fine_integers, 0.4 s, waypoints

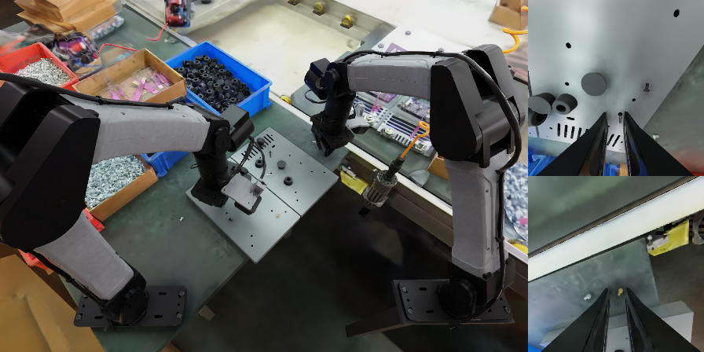R 378 -111 13, 0 1 -100, -91 -42 -1, 24. L 223 152 30, 0 0 -100, -90 44 -1, 24. Camera -91 62 614, 54 -1 -84, -2 -100 0
37799,-11113,1334,-26405,16890,18,2356,22321,15166,2952,-16678,26590,-76,2358

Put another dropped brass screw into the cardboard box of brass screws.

37386,-11377,1262,-26589,16880,194,0,21845,15515,2802,-16753,26580,131,0
